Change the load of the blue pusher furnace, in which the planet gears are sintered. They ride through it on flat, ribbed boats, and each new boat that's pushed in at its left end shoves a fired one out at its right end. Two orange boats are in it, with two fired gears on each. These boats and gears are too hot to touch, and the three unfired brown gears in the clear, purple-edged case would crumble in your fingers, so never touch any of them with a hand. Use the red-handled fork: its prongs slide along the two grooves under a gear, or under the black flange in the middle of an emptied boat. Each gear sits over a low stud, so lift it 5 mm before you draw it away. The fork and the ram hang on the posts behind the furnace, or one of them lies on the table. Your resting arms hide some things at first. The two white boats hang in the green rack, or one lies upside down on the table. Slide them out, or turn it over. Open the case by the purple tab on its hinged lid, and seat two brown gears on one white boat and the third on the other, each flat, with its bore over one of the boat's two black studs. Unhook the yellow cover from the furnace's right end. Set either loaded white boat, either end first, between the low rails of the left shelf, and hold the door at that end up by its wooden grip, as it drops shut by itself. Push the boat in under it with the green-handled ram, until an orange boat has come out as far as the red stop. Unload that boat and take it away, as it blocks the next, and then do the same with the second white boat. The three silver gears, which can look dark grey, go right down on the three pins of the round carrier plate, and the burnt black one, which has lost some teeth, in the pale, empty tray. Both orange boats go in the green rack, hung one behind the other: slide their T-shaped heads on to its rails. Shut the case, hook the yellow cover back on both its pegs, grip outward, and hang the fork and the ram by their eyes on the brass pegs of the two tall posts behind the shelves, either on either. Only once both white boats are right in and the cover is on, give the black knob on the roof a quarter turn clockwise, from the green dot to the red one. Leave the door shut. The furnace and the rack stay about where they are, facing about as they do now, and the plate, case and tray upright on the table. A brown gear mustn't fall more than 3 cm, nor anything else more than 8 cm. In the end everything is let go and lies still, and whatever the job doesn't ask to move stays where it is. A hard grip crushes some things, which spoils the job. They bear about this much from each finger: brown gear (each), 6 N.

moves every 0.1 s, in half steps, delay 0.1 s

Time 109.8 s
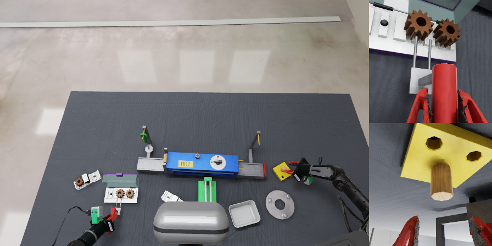C561 R622799349455582536437500422042 L416791293531569565592461497019

hold
hold
L499506498
L497512495500498502490
L498516491
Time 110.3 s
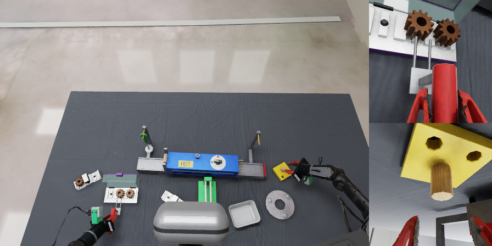C561 R622799349455582536437500422042 L415791293531569566592462497019

L504512493
L501512494
L499510496
L499512496
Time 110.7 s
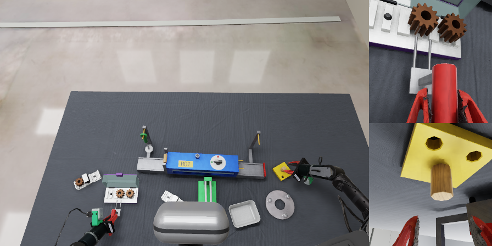C561 R622799349455582536437500422042 L415794291530569565592462498019

L499510496
L499510494
L501506496
L500506498
